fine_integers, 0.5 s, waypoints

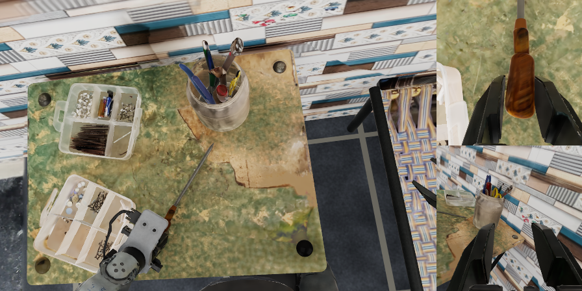R 224 -262 241, 67 74 5, 70 -66 27, 36. L 179 195 49, 46 -25 -85, -58 -81 -7, 25. Camera 148 -9 848, 24 9 -97, -7 -99 -11
22405,-26179,24053,-16405,-10090,-19429,3566,17943,19479,4873,27847,-9234,8112,2462

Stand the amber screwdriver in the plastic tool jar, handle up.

22418,-26182,24059,-16410,-10083,-19425,3684,24555,15292,9282,23906,-17759,9987,0
